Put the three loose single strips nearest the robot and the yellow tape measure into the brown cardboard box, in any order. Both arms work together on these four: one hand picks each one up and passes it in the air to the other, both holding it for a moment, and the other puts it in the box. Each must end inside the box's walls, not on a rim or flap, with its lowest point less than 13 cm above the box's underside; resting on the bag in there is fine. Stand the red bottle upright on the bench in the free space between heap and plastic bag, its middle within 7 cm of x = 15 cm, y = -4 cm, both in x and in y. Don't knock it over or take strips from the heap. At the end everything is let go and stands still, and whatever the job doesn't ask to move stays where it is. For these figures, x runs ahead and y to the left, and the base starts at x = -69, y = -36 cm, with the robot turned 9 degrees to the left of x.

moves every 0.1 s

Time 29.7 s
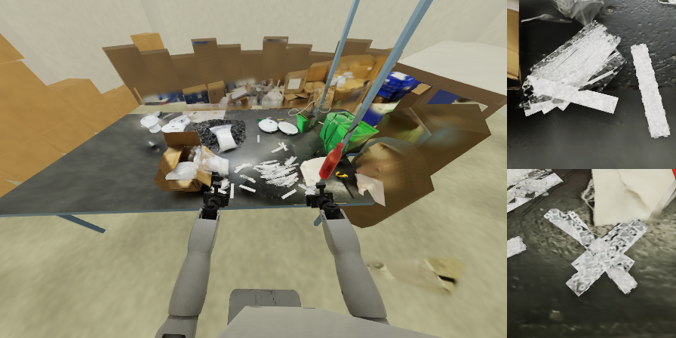C549 R589686359509562578599487499089e577655209 L445684362493560580598517496089e448655210 E500549

R499500495 L499500495 B505499499 E502501
R497499491 L496500490 B510498500
R496499489 L495501486 B515497500
R496503487 L496502485 B518496500
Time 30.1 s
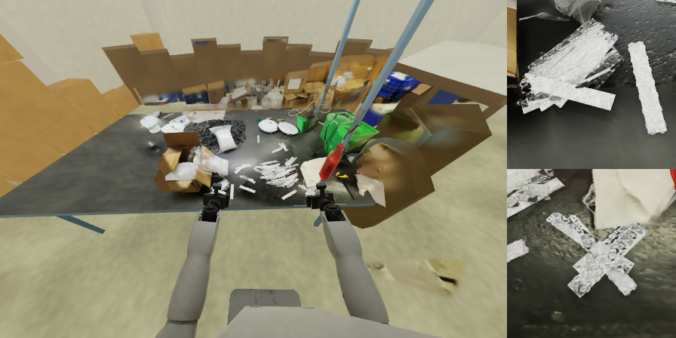C549 R588685357509561578599487499089e577655206 L446684359493560580598517496089e448655207 E500549

R497502487 L495501485 B519496500
R496500487 L493500486 B519496500
R496500487 L493500485 B519496500
R496501487 L493501485 B519495500
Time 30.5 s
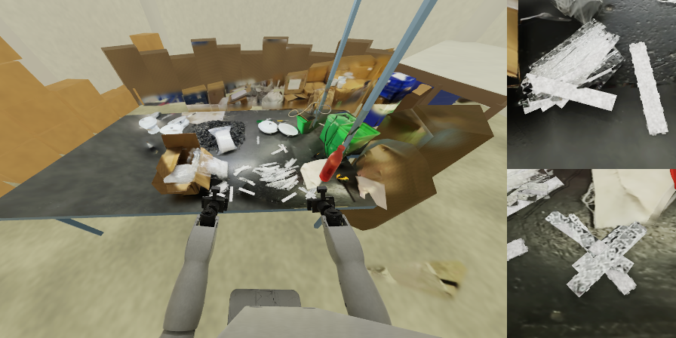C548 R586679354510561578599487498089e575649203 L443678357493560580598517495089e445649205 E500549

R496502487 L494501485 B519495500
R496502487 L495501485 B519495500
R496501487 L494501485 B519495500
R495501487 L494501486 B519496500
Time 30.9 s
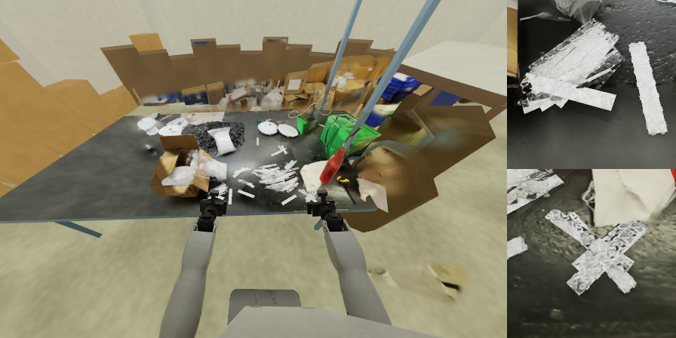C549 R587688351509562578599487499089e577657200 L444687353493560580598517496089e448657201 E500549

R495501487 L494501486 B519496500
R496501488 L494501485 B520496500
R496501488 L494500485 B520495500
R496501488 L494501485 B520495500
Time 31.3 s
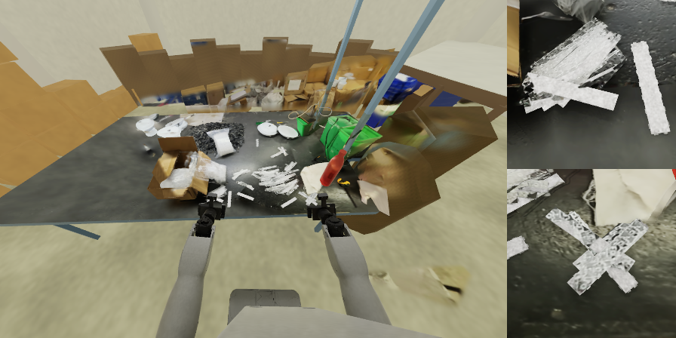C549 R587681343508562578599487500089e578649192 L443680344492560580598517497089e449649192 E500549

R496500487 L495501485 B519495500
R495500487 L495501485 B519495500
R495501487 L495501485 B519495500
R496501492 L496500490 B514496500
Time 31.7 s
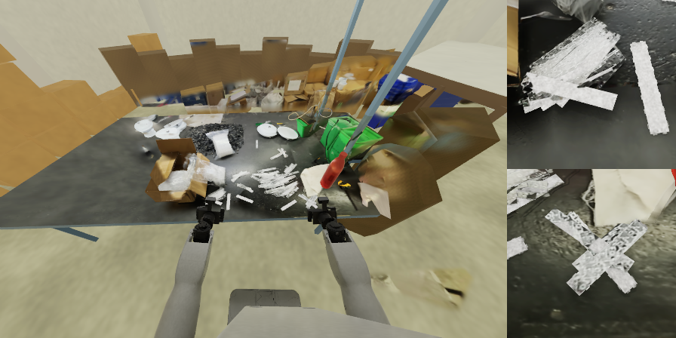C549 R583680336509562578599487499089e574647185 L440679337492560579598517496089e445646185 E500549

R497501497 L496500495 B510497500
R498500501 L497499499 B505498500
R498499501 L496499499
L497499499
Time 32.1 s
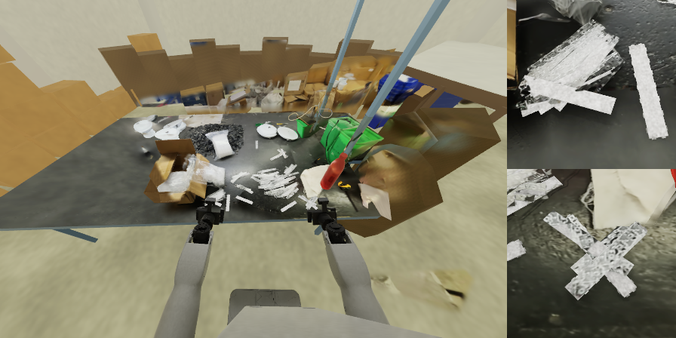C549 R586687338509562578599487499089e577654187 L443686340492560579599517497089e448653188 E500549

L497499499
L497500499
hold
hold
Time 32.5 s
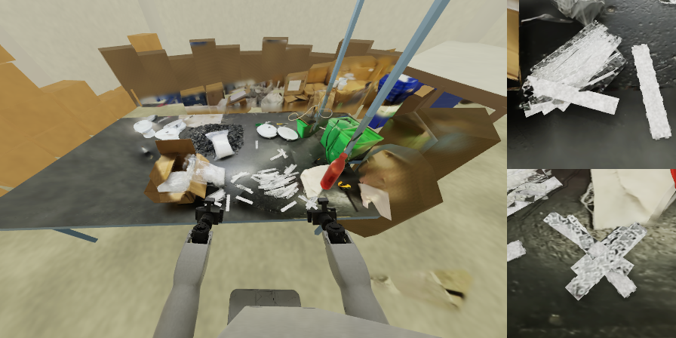C549 R586687338509562578599487499089e577654187 L442685340492560579598517497089e448653188 E500549

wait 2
R500500500500500500490 L500496500500501500500
R500500501500500500490 L499492500500502500500
R500500500500500500485 L497478500499507500500
R500500500500500500490 L496465501498511500500
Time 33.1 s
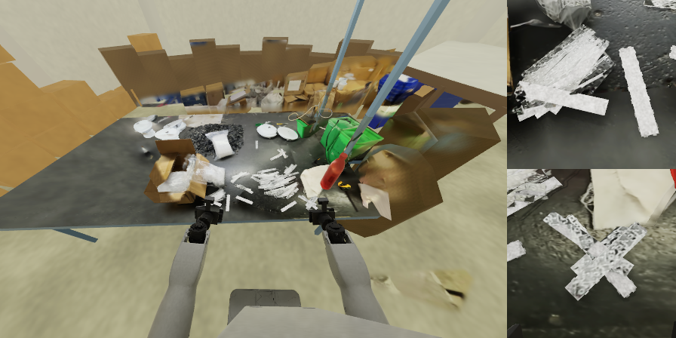C549 R586687338509562578599487499071e577654187 L443680339500562579598515489089e442651188 E500549

R500501500500500500485 L491446503498516501500
R500500500500500500490 L489436504498519501500
R500500500500500500485 L489429505497525501500e411470526
R500500500500500500490 L488422507496529501500e397457535
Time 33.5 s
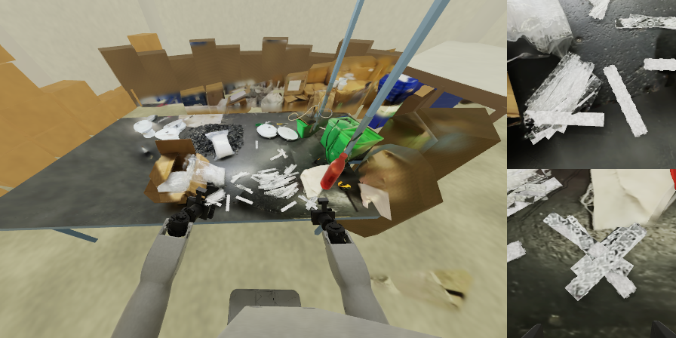C549 R586686338509562578599487499050e577654187 L441663339516564575594513468089e422646192 E500549

R500500500500500500495 L486427506495536500491e386441541
L484429505493542500491e379425547
L480437506492548500485e376410554
L476442506491555500490e378400562
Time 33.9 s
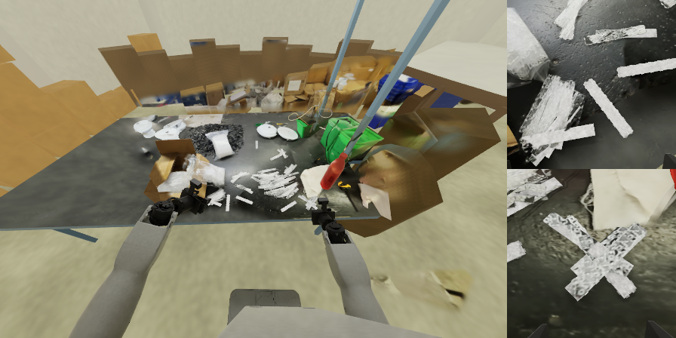C549 R586686338509562578599487499048e577654187 L440652341535565567584511446072e402637199 E500549

L470452506490559500485e386395569
L466458505489561500490e399397573
L465463502490555501495e415407568
L459466501490552502494e429415566
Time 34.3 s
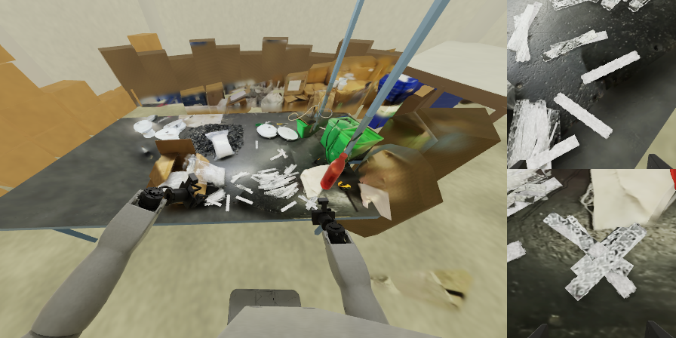C549 R586687338509562578599487499048e577654187 L440648342557567549561506421058e386624210 E500549

L455470501491549502494e443425564
L457474502493539503495e458439553
L460478503495529503500e471454541
L468482504497518503500e481469527
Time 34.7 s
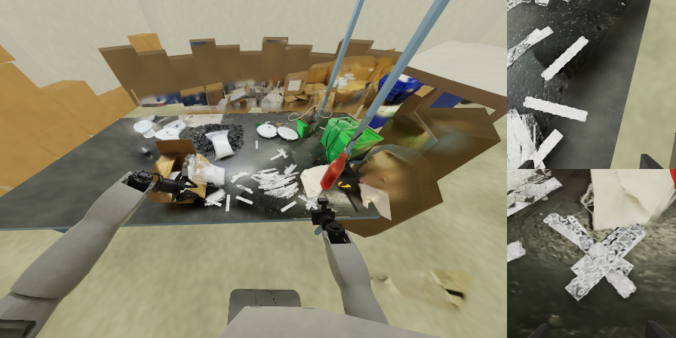C549 R586687338509562578599487499048e577654187 L433643341569570520529500404052e376611223 E500549

L478487506500508502500e490482514
L492493505
L500501501
L503504499
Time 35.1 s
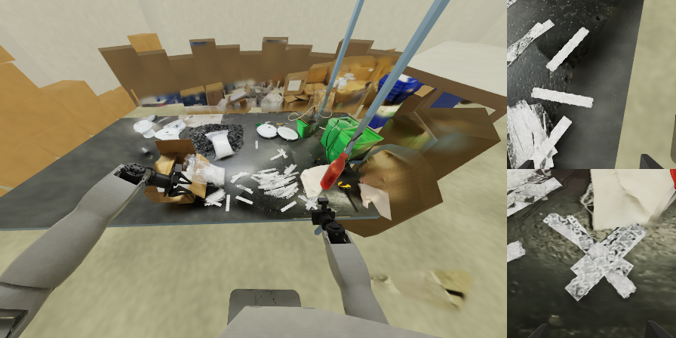C549 R586687338509562578599487499048e577654187 L428640343568571518525501403052e373606226 E500549

L502502499
L502501500
hold
hold
hold
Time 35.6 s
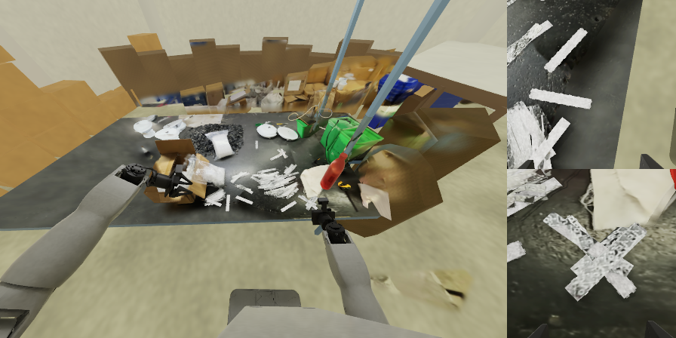C549 R586686338509562578599487499048e577654187 L428641343569571518525500403052e374606226 E500549

R499500501e500500501
R495500503500500501500e500501502
R489499506501499502500e499501505
R483498509501498503500e498502507
R478496513502498505500e498502511
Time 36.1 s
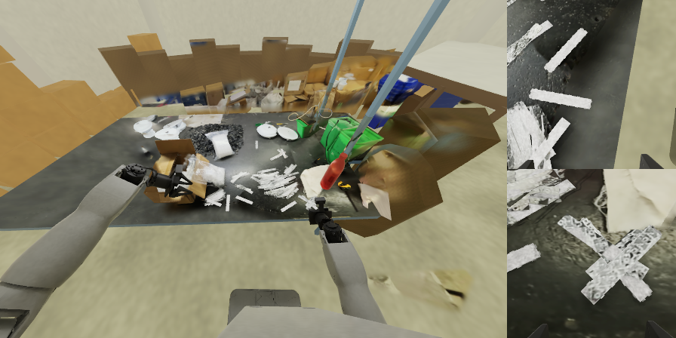C549 R581687340506561579599489500048e577654189 L428641343569571518525500403052e374606226 E500549

R472494516502498506500e497503514
R468494518502498506500e497503516
R464493520503498507500e496503518
R459491522503497507500e496503520
